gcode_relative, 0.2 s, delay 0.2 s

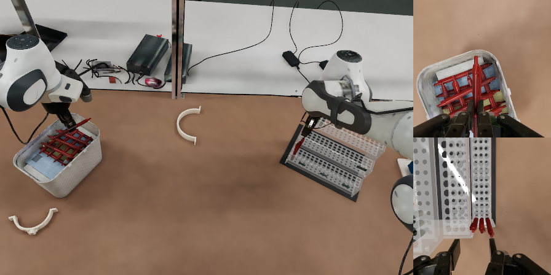R 659 -475 196, -1 -1 -100, -85 52 0, 44. L 616 342 232, 2 -5 -100, -79 -61 2, 9. Camera -10 -6 1097, 57 -9 -82, -3 -100 9

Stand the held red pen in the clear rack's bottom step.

T1 G91 G1 X-10.8 Y25.0 Z11.7 A3.6 B-0.1 C2.2 S43.9
T2 G91 G1 X-7.6 Y-24.1 Z2.4 A-2.7 B-0.8 C-2.7 S0.1
